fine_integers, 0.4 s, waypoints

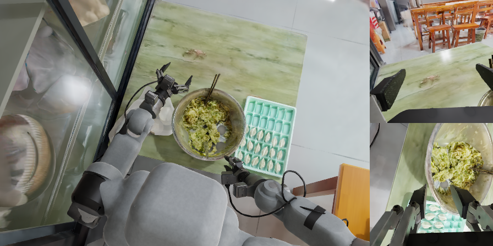R 270 -98 183, 34 48 -81, 74 39 54, 40. L 539 208 238, 95 -14 -28, -15 -99 -1, 100. Camera 45 3 1438, 24 8 -97, 39 -92 2
26974,-9811,18329,14048,25603,9403,3976,53895,20817,23782,24416,-1896,18289,10040

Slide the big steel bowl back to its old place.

28448,-11017,22012,13938,25464,9557,3988,53895,20817,23782,24416,-1896,18289,10040
